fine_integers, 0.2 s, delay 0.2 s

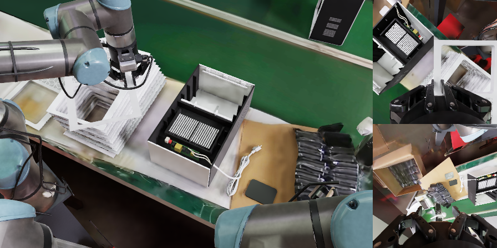R 372 -372 419, 47 -2 -88, 4 100 -1, 87. L 400 291 201, -1 1 -100, -87 49 1, 21. Camera 43 -306 1006, 39 39 -84, 71 -71 0
37152,-37228,41929,453,26474,-191,8724,40038,29079,20124,15800,-27142,-137,2137

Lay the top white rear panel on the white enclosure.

37152,-37227,41930,453,26474,-190,8724,44802,25250,20292,24903,-19193,-96,39
